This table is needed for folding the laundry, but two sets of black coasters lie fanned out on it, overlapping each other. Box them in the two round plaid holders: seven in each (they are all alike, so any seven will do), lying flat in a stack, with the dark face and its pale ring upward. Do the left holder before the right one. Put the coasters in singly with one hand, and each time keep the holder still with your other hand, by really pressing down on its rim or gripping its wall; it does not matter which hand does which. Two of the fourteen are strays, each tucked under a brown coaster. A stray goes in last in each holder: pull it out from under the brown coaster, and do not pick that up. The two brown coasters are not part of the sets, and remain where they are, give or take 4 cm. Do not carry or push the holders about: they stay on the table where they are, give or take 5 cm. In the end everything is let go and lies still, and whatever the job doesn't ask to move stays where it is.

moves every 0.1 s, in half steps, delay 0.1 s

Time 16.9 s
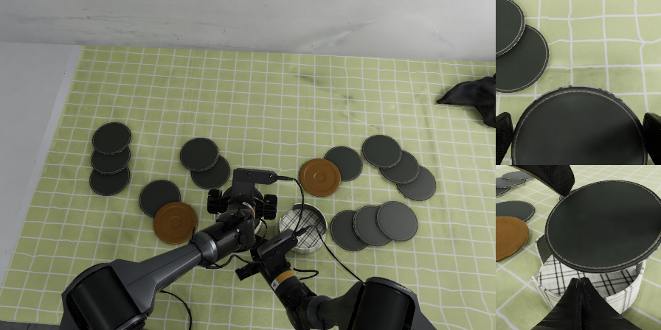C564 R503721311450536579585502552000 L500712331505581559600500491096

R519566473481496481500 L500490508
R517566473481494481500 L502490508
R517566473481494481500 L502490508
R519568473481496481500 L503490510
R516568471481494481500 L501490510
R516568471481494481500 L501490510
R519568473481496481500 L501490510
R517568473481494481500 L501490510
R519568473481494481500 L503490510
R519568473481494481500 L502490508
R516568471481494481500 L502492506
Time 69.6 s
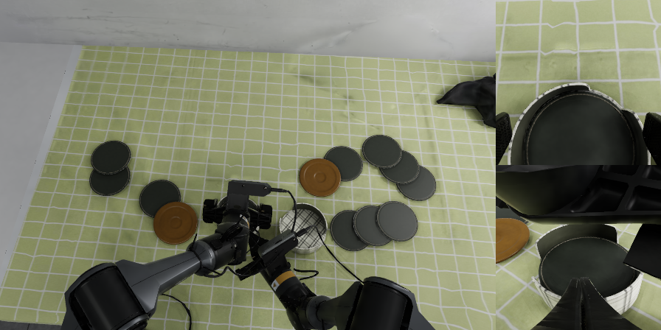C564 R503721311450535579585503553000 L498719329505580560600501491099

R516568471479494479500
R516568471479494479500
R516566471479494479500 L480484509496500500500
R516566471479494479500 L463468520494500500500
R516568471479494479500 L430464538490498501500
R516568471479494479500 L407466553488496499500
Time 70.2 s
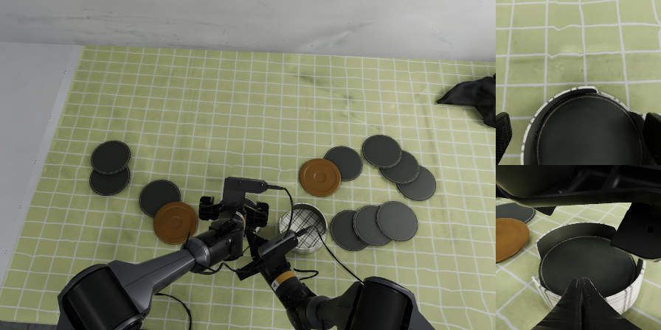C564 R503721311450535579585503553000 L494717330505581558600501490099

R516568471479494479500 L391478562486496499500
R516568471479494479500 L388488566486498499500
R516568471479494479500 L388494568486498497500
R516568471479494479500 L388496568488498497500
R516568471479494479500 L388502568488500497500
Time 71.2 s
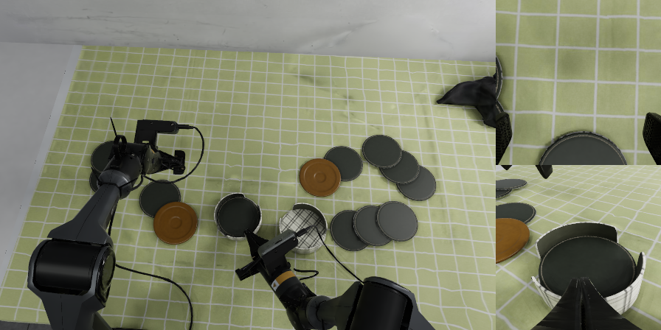C564 R503721311450535579585503553000 L445717356501592539600500497099

R516568471479494479500 L381510563482498497500
R516568471479494479500 L383512563480498497500
R516568471479494479500 L395520554474498497500
R516568471479494479500 L408528547470498498500
R516568471479494479500 L436528530472500498500
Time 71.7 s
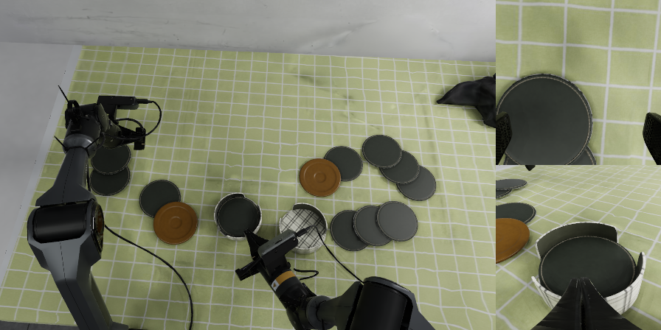C564 R503721311450535579585503553000 L421720370500597526600500499099

R516568471479494479500 L455526517476500497500
R516568471479494479500 L476514505484502499495
R516568471479494479500 L488504501492502498495
R516568471479494479500 L494496498498502500495
R516568471479494479500 L496494500
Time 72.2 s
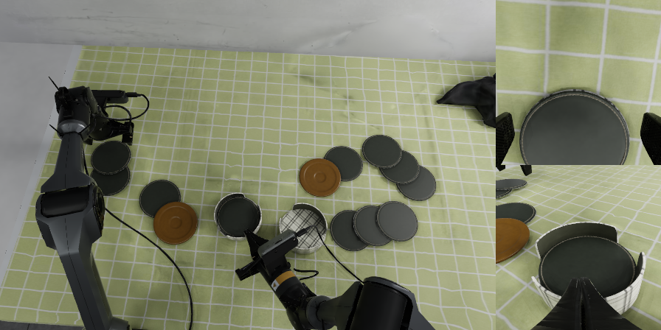C564 R503721311450535579585503553000 L414725373501599513600499501095

R516568471479494479500 L496494500
R516568471479494479500 L496494500
R516568471479494479500 L496494500
R516568471479494479500 L496494500
R516568471479494479500 L496494500500500498506
R516568471479494479500 L496494500500500498506
R516568471479494479500 L498494500
R516568471479494479500
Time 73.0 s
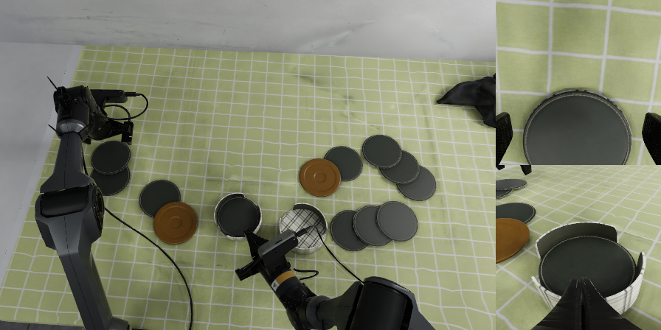C564 R503721311450535579585503553000 L413725374501599513600499500098

R516568471479494479500
R516568471479494479500
R516568471479494479500
R516568471479494479500
R516568471479494479500
R516568471479494479500
R516568471479494479500
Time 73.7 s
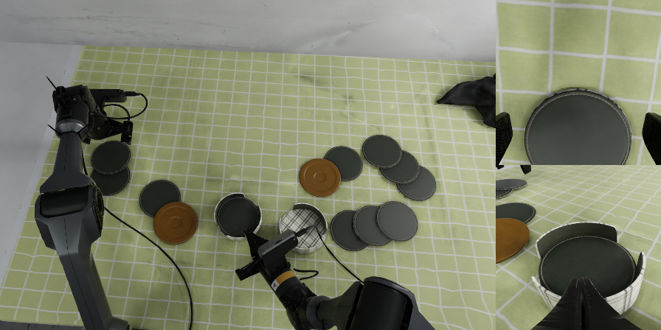C564 R503721311450535579585503553000 L413724374501599513600499500098

R516568471479494479500
R516568471479494479500
R516568471479494479500
R516568471479494479500 L498522506
R516568471479494479500 L498538508
R516568471479494479500 L500538508
R516568471479494479500 L500534506500500500500
R516568471479494479500 L500530502
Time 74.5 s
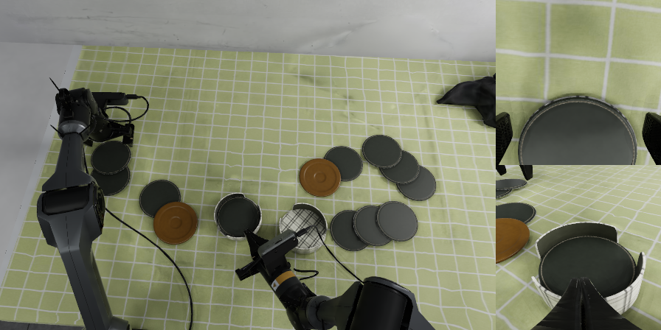C564 R503721311450535579585503553000 L413728374502599512600498500098

R516568471479494479500 L502524498
R516568471479494479500 L502518494
R516568471479494479500 L501512488500500500500
R516568471479494479500 L501506486
R516568471479494479500 L501506482
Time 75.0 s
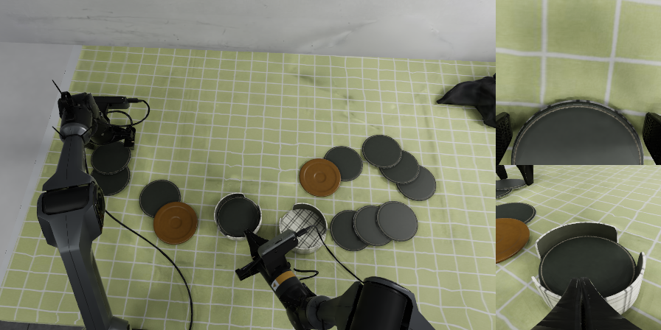C564 R503721311450535579585503553000 L413732373502599512600498501098

R516568471479494479500 L501506480
R516568471479494479500 L501506480
R516568471479494479500 L499506482
R516568471479494479500 L499506484
R516568471479494479500 L499504490498502502495
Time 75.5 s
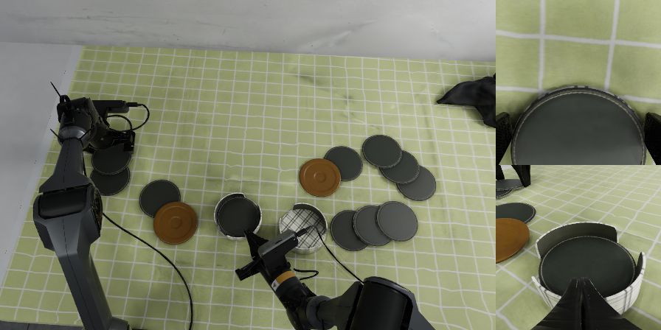C564 R503721311450535579585503553000 L413732370502599512600498501098

R516568471479494479500 L500504492498500502495
R516568471479494479500 L502504492498500502490
R516568471479494479500 L500504492498500502495
R516568471479494479500 L500504492498502502495
R516568471479494479500 L500504494498502502495
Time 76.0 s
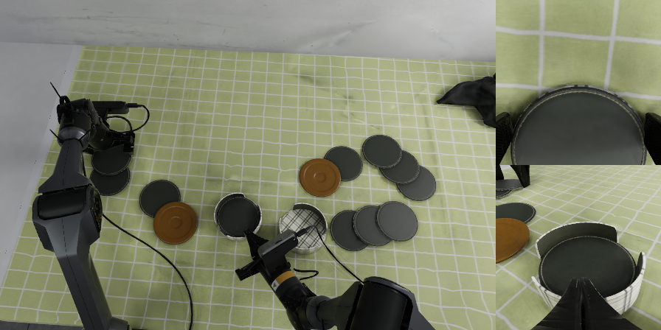C564 R503721311450535579585503553000 L413732370502599512600498501097

R516568471479494479500 L500504494498502502505
R516568471479494479500 L500504494
R516568471479494479500 L500504494
R516568471479494479500 L500504494
R516568471479494479500 L500504494
R516568471479494479500 L500504494
R516568471479494479500 L502504496
R516568471479494479500 L502504496
R516568471479494479500 L502504496
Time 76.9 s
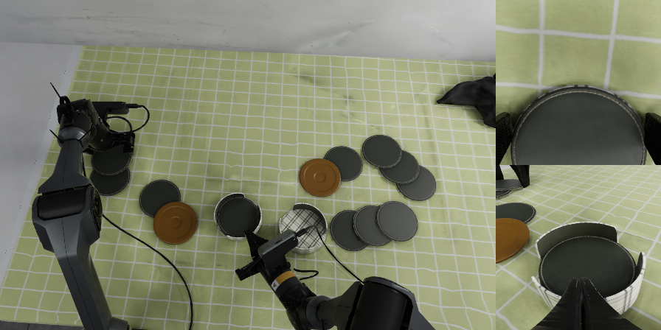C564 R503721311450535579585503553000 L413732370502599513600498501097

R516568471479494479500 L500504496
R516568471479494479500 L500504496
R516568471479494479500 L500504496
R516568471479494479500 L500504496
R516568471479494479500 L502504496
R516566471479494479500 L502504496
R516566471479494479500 L500504498
R516568471479494479500 L500504498
R516568471479494479500 L500504498
R516566471479494479500 L500504498
R516568471479494479500 L500504498
R516568471479494479500 L500504498
R516568471479494479500 L500504498
R516568471479494479500
R516568471479494479500
R516568471479494479500 L500494498
R516568471479494479500 L500484498
R516568471479494479500 L514466493506500500500
R516568471479494479500 L529450488514500499500
R516568471479494479500 L553426483528502498500
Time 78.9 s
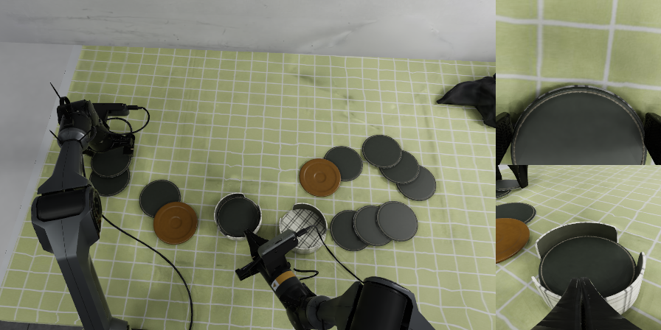C564 R503721311450535579585503553000 L414731367502599511600498500097

R516568471479494479500 L571406488540502500500
R516568471479494479500 L582412491540502498500
R516568471479494479500 L582424491536500498500
R516568471479494479500 L580438490532498496500
R516568471479494479500 L556454495524496495500
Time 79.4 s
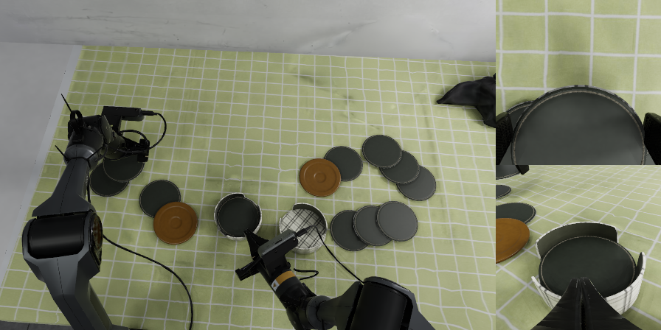C564 R503721311450535579585503553000 L428718361501596528600500495097

R516568471479494479500 L558462495520496497500
R516568471479494479500 L566468490518496497500
R516568471479494479500 L577470484518498497500
R516568471479494479500 L560472493516498497500
R516568471479494479500 L558474493516498497500
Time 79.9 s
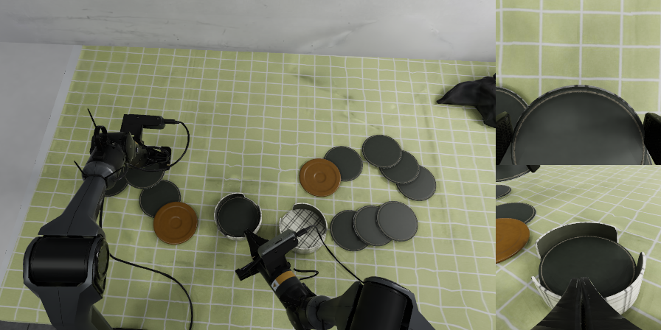C564 R503721311450535579585503553000 L442715355502594535600499494097

R516568471479494479500 L566476490516498497500
R516568471479494479500 L575478484516498497500
R516568471479494479500 L562478491514498495500
R516568471479494479500 L562478491514498495500
R516568471479494479500 L567478488514498495500
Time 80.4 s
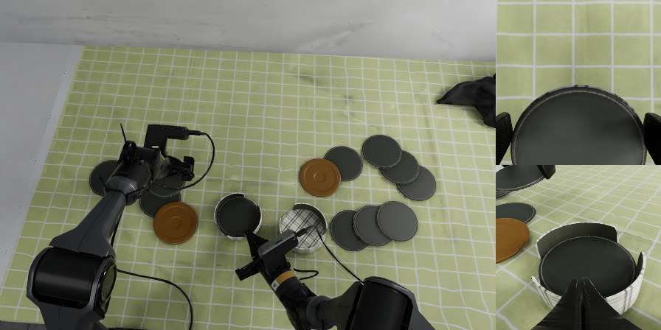C564 R503721311450535579585503553000 L454715350502592539600500493097

R516568471479494479500 L579478484514498495500
R516568471479494479500 L562478491514498495500
R516568471479494479500 L563478488514498495500
R516568471479494479500 L569478486514498495500
R516568471479494479500 L583480481514498493500
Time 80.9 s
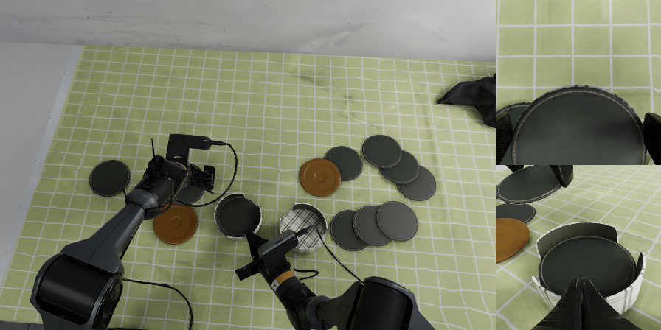C564 R503721311450535579585503553000 L467714345502591542600502492097

R516568471479494479500 L565480488512498493500
R516568471479494479500 L565480488512498493500
R516568471479494479500 L571480484512498493500
R516568471479494479500 L581482477512498493500
R516568471479494479500 L561484483510498493500
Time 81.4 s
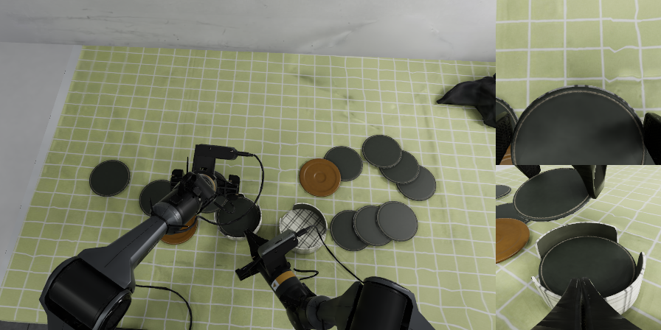C564 R503721311450535579585503553000 L481714340502588547600502491097

R516568471479494479500 L561490483508498494500
R516568471479494479500 L567494482508498496500
R516568471479494479500 L561496485506498496500
R516568471479494479500 L555498489506498496500
R516568471479494479500 L550500491506498494500
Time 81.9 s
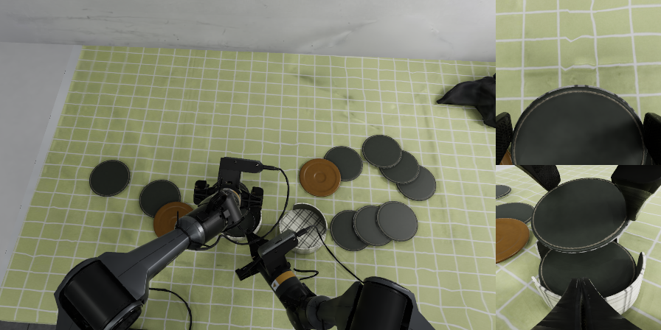C564 R503721311450535579585503553000 L493714335503586550599502489097

R516568471479494479500 L534506492504496494500
R516568471479494479500 L522510491504496494500
R516568471479494479500 L512506495504498494500
R516568471479494479500 L508508494
R516568471479494479500 L510508491
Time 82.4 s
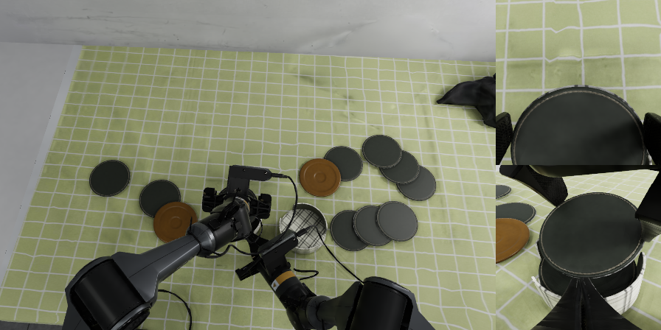C564 R503721311450535579585503553000 L497717332503586551599503490097

R516568471479494479500 L512506491502498494500
R516568471479494479500 L512500495502498494500
R516568471479494479500 L512500495502498494500
R516568471479494479500 L510502493502500494500
R516568471479494479500 L509504489502500494500
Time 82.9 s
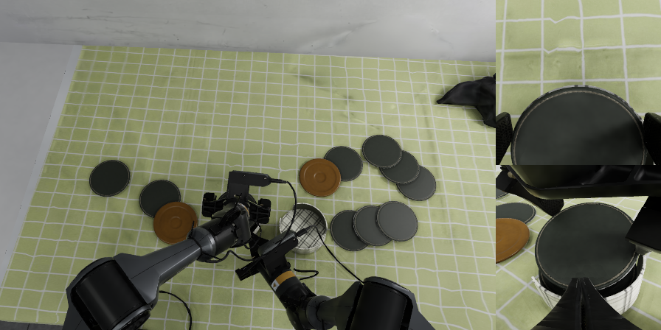C564 R503721311450535579585503553000 L497719330503586552599503490097

R516568471479494479500 L509502489502500494500
R516568471479494479500 L510498493502498494500
R516568471479494479500 L506496498502496494500
R516568471479494479500 L506494502502496494500
R516568471479494479500 L506492502502498494500
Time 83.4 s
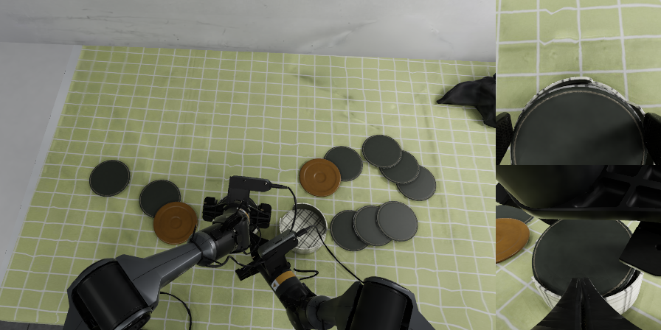C564 R503721311450535579585503553000 L497721328503585552599503490097

R516568471479494479500 L506492502
R516568471479494479500 L506492502
R516568471479494479500 L506490504
R516568471479494479500 L506490504
R516568471479494479500 L506490504
R516568471479494479500 L506490504
R516568471479494479500 L506490504
R516568471479494479500 L506492502
R516568471479494479500 L506494502
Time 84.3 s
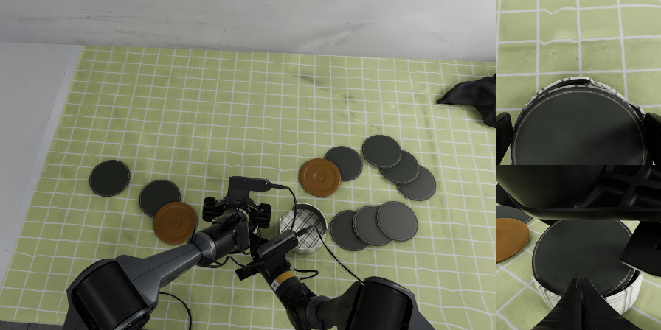C564 R503721311450535579585503553000 L497721328504585552599502490097

R516568471479494479500 L504496502
R516568471479494479500 L502496502
R516568471479494479500 L502496502
R516568471479494479500 L502496502
R516568471479494479500 L504496502
R516568471479494479500 L504498502
R516570471479494479500 L504496502
R516568471479494479500 L504496502
R516568471479494479500 L502496502
R516570471479494479500 L502496502
R516570471479494479500 L504496502
R516568471479494479500 L504496502
R516568471479494479500 L504498502500500500514
R516568471479494479500 L502496502
R516570471479494479500 L502496502
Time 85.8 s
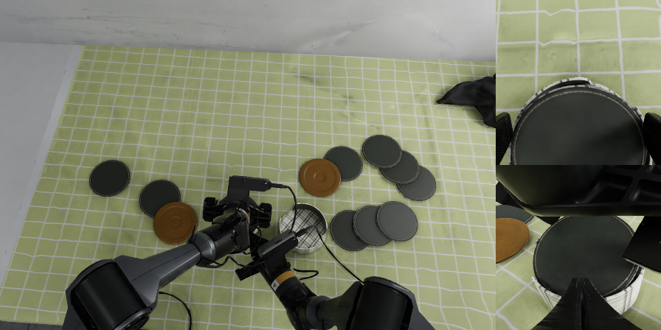C564 R503721311450535579585503553000 L497720328504585552599501490098

R516570471479494479500
R516568471479494479500 L502498502
R516568471479494479500 L502498502
R516570471479494479500 L480482509498498500500
R516570471479494479500 L459466516494498500500
R516570471479494479500 L422464530490496501500
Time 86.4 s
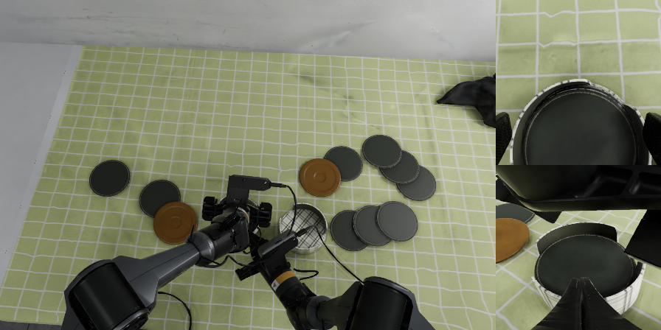C564 R503721311450535579585503553000 L496719329505585552599500490099

R516570471479494479500 L394474540488496501500
R516570471479494479500 L376492543486496503500
R516568471479494479500 L370506541486498503500
R516568471479494479500 L372514541486498501500
R516570471479494479500 L372514543486500499500
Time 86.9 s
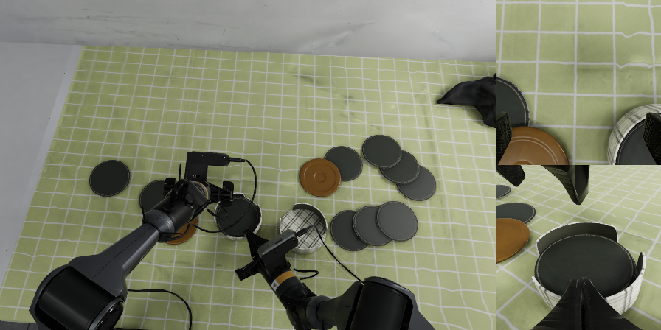C564 R503721311450535579585503553000 L473715337502590544600501495099

R516570471479494479500 L374512545486500499500
R516568471479494479500 L375514549488500501500
R516568471479494479500 L375516549486498501500
R516570471479494479500 L372518545484498501500
R516570471479494479500 L372520545482498499500
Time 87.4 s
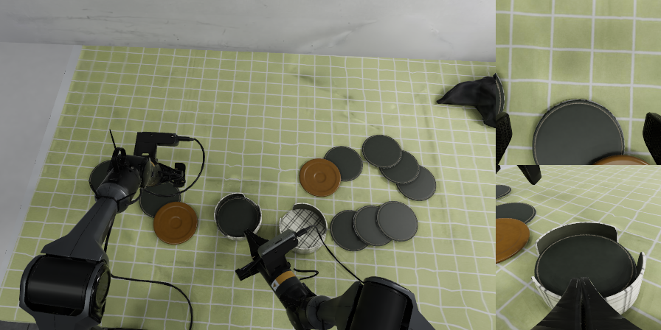C564 R503721311450535579585503553000 L446717348501593536600500497099

R516568471479494479500 L372522543482498499500
R516568471479494479500 L384530538478498499500
R516570471479494479500 L396538534474498497500
R516570471479494479500 L423540524474500497500
R516568471479494479500 L445540515476500497500
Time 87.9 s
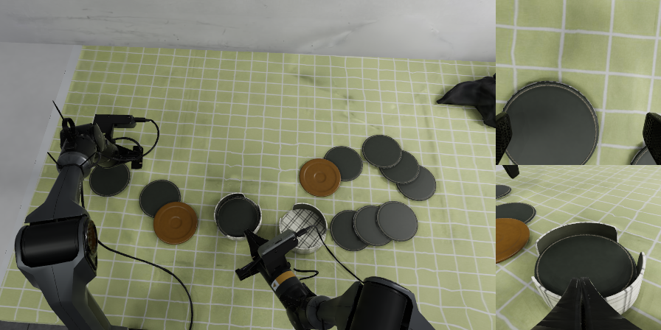C564 R503721311450535579585503553000 L420721357500597524600500500099

R516568471479494479500 L472526506484500497495
R516570471479494479500 L488516501490500499495
R516568471479494479500 L496508498494502500495
R516568471479494479500 L498506498
R516570471479494479500 L498506496
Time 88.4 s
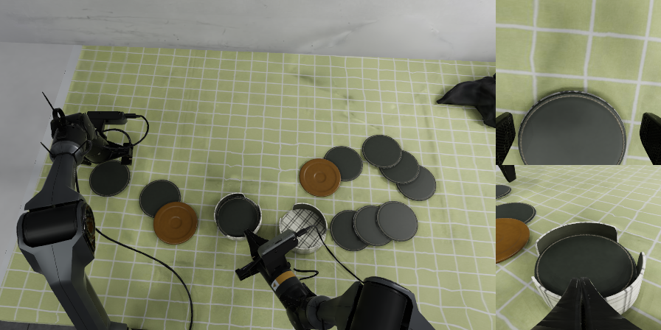C564 R503721311450535579585503553000 L416725359502599516600498501094

R516570471479494479500 L498508496
R516568471479494479500 L498508498
R516568471479494479500 L498508496
R516570471479494479500 L498508496498502500506
R516568471479494479500 L498508496498500500506
R516568471479494479500 L498508496
R516568471479494479500 L498508496
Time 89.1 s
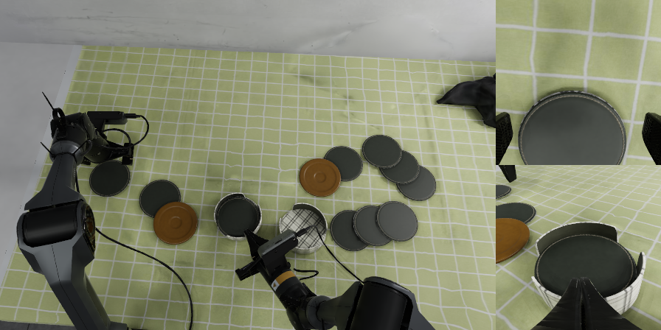C564 R503721311450535579585503553000 L416725359502599516600498501098

R516568471479494479500 L498508496
R516568471479494479500 L498508496
R516568471479494479500 L498508498
R516568471479494479500 L498506498
R516570471479494479500 L500506498
R516568471479494479500
R516568471479494479500
R516568471479494479500
R516568471479494479500
R516568471479494479500
R516568471479494479500 L494516508
R516568471479494479500 L491528515
R516568471479494479500 L491532513
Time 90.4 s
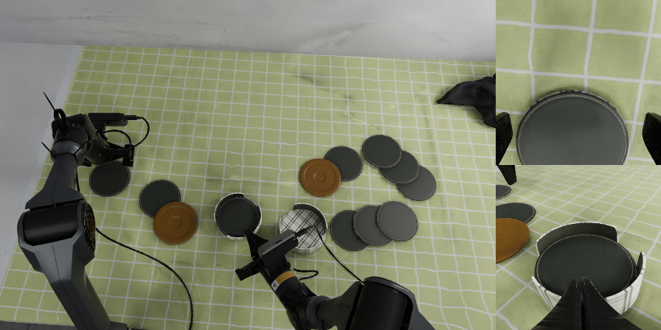C564 R503721311450535579585503553000 L416727358502599515600498501098

R516568471479494479500 L492526508
R516568471479494479500 L494514504
R516568471479494479500 L498510496
R516568471479494479500 L497506488
R516568471479494479500 L499504482
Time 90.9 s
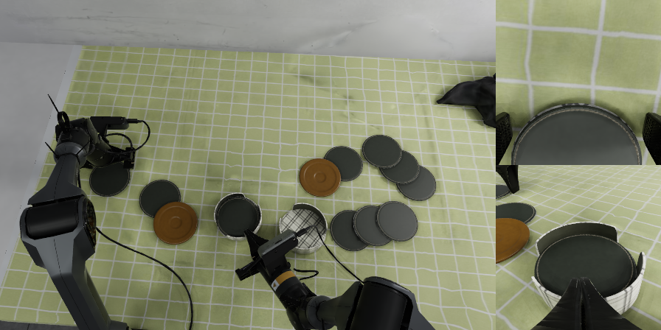C564 R503721311450535579585503553000 L415731359501599515600499501098

R516568471479494479500 L499504480
R516568471479494479500 L499504476
R516568471479494479500 L501504474
R516568471479494479500 L501504476
R516568471479494479500 L501504480
